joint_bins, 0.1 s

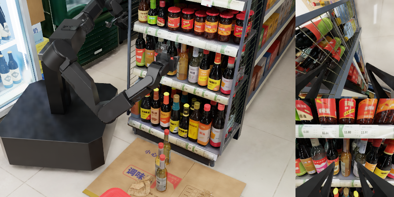R joints -47 17 15 -83 -61 38 46, 552 -61 666, 45 90 1, 90 -45 1, 57. L joints -58 -104 90 131 80 -81 -81, 264 296 662, 55 -1 -83, -58 72 -39, 99. Camera 582 -1615 1467, -8 82 -56, 99 10 0

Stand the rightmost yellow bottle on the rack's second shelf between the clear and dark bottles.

128 128 128 128 128 128 128 148 128 128 128 128 128 128 128 253
